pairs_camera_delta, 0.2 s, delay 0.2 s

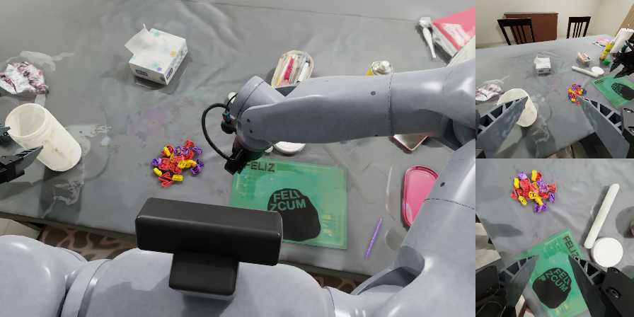R 16 1 796, -11 31 94, 61 -73 31, 49. L -399 -30 632, 40 -39 83, 88 43 -22, 83. Camera 864, 0 -43 -90

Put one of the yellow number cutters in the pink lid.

R: position x=-95 y=+5 z=+22 rotation rx=-6.3 ry=+2.0 rz=-9.8 grip=-8
